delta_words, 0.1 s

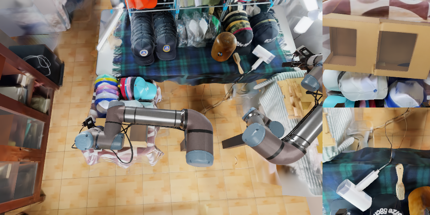R 792 954 590, -1 88 48, -100 1 -5, 88. L -329 1021 202, -1 93 36, -100 1 -5, 87. Camera 1456, 0 95 31, 100 0 0

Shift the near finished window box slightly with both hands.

L left 3 down 1 near 12 tipaway 0 open 1
